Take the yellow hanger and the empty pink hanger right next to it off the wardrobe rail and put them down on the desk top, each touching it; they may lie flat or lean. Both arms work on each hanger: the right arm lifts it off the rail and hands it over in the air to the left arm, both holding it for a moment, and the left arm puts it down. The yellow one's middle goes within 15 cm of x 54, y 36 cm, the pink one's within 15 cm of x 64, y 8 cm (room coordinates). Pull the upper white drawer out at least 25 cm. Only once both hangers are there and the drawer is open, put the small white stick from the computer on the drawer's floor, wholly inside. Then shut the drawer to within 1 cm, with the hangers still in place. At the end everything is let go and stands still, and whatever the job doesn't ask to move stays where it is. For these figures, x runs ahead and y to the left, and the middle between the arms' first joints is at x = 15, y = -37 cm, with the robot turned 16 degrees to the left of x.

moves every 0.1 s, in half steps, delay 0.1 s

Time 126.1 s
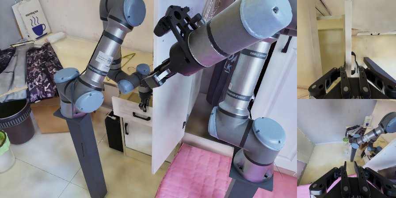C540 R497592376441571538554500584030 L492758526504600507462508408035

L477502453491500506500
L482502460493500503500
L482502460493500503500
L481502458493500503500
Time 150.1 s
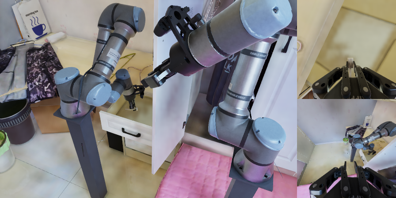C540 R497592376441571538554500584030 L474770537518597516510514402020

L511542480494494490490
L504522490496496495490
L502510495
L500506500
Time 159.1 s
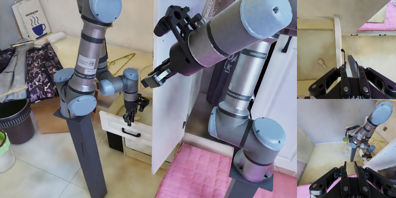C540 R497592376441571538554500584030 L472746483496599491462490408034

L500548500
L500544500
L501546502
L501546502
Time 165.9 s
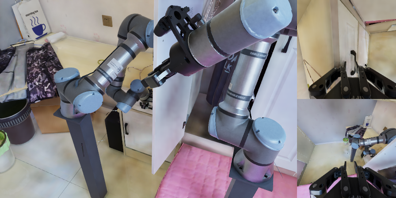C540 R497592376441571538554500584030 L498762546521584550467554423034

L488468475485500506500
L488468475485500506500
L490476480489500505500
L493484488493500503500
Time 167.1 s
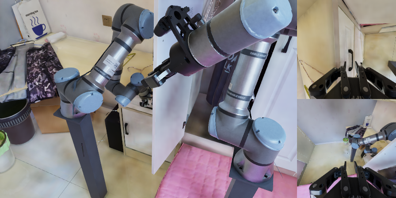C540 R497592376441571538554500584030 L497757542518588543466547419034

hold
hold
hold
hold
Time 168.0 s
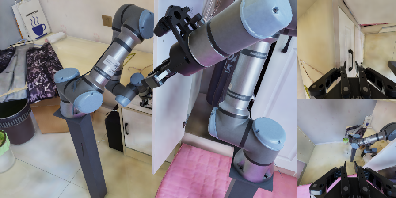C540 R497592376441571538554500584030 L497757542518588543466547419034

done
